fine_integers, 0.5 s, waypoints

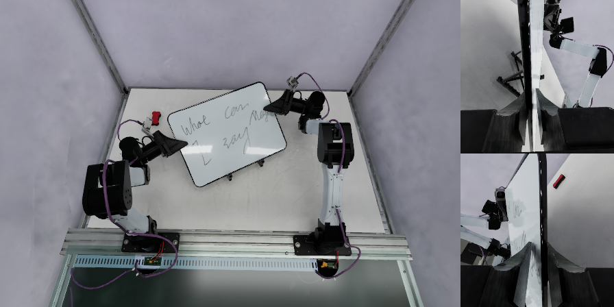R 518 -122 151, 22 97 8, 58 -7 -81, 20. L 335 204 153, 64 -77 -2, -41 -36 84, 10. Camera -173 23 949, 50 0 -86, 1 -100 0
51755,-12203,15071,-15033,-2981,-6781,1967,33516,20448,15339,16749,1054,9789,1017

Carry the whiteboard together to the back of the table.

54796,-15161,21071,-15175,-2581,-9011,0,40516,20545,20339,16324,-73,9046,0
